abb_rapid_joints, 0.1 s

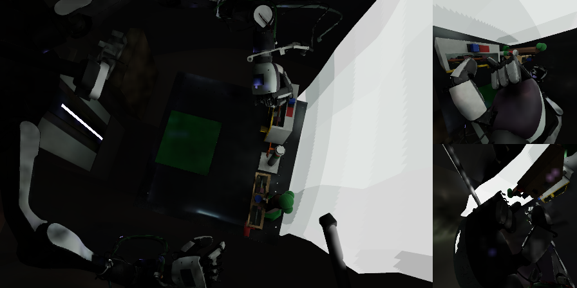R joints -66 -58 92 17 85 -11, 529 -290 184, 34 87 -35, -76 3 -65, 27, tips 19 99 73, 20 46 77, 16 74 8, 35 72 0, 51 73 -14. L joints -6 -74 115 122 -69 19, 614 185 210, 32 5 -95, 10 -99 -2, 26, tips 32 -95 69, 30 -41 69, 21 -72 11, 36 -69 -3, 50 -67 -14. Camera 531 -268 1162, -7 25 -97, 97 26 0
T_ROB_R: MoveAbsJ [-65.9,-58.4,92.4,17.4,85.4,-10.7], vmax, fine, tool0;
T_ROB_R: g_MoveTo 27.0;
T_ROB_R: Set_thumb [18.7,98.6,73.0];
T_ROB_R: Set_index [20.0,46.3,77.2];
T_ROB_R: Set_middle [15.9,74.3,8.5];
T_ROB_R: Set_ring [35.2,72.4,-0.4];
T_ROB_R: Set_little [51.5,73.1,-14.2];
T_ROB_L: MoveAbsJ [-6.0,-73.7,114.7,122.3,-68.8,19.2], vmax, fine, tool0;
T_ROB_L: g_MoveTo 26.2;
T_ROB_L: Set_thumb [32.5,-95.1,68.6];
T_ROB_L: Set_index [30.3,-41.3,69.5];
T_ROB_L: Set_middle [20.5,-71.8,11.5];
T_ROB_L: Set_ring [35.6,-69.5,-3.0];
T_ROB_L: Set_little [50.1,-67.5,-14.4];

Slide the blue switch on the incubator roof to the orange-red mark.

T_ROB_R: g_MoveTo 32.5;
T_ROB_R: Set_thumb [18.7,98.5,73.0];
T_ROB_R: Set_index [20.1,46.5,77.1];
T_ROB_R: Set_little [51.5,73.1,-14.1];
T_ROB_L: MoveAbsJ [-5.9,-77.0,120.5,120.7,-71.1,21.2], vmax, fine, tool0;
T_ROB_L: g_MoveTo 32.3;
T_ROB_L: Set_thumb [32.5,-95.2,68.6];
T_ROB_L: Set_index [30.3,-42.0,69.2];
T_ROB_L: Set_little [50.0,-67.5,-14.5];
